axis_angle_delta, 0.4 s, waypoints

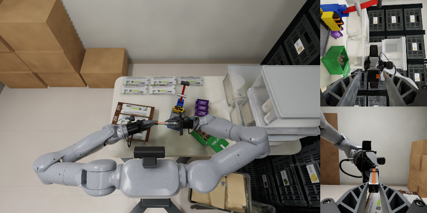R 310 -74 274, 0 100 7, 100 0 0, 14. L 306 -5 274, 29 -95 -7, 0 -7 100, 33. Camera -91 -32 1212, 48 -1 -88, -1 -100 1

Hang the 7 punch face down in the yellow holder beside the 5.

right position: 0.0 -0.1 0.0; rotation: 0.23 -0.30 -0.93 0.1; gripper: 0.0
left position: 0.0 -0.2 0.1; rotation: 0.07 -0.89 -0.44 0.3; gripper: 3.4
